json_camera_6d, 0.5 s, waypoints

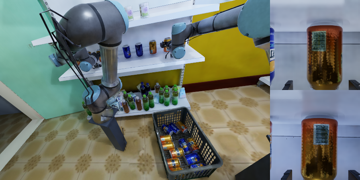R 283 -415 888, 3 -61 79, -98 12 13, 87. L -331 -351 963, 4 -62 78, -98 11 14, 88. Camera 367, -18 -77 -61
{"right": {"position": [0.283, -0.415, 0.888], "rotation": [0.178, 0.780, 0.599, -0.984, 0.124, 0.131], "gripper": 0.087}, "left": {"position": [-0.331, -0.351, 0.963], "rotation": [0.178, 0.776, 0.605, -0.983, 0.115, 0.142], "gripper": 0.088}}

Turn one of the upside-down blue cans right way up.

{"right": {"position": [0.279, -0.385, 0.836], "rotation": [0.178, 0.770, 0.613, -0.984, 0.123, 0.131], "gripper": 0.088}, "left": {"position": [-0.179, -0.342, 0.903], "rotation": [0.176, 0.777, 0.605, -0.983, 0.109, 0.145], "gripper": 0.088}}
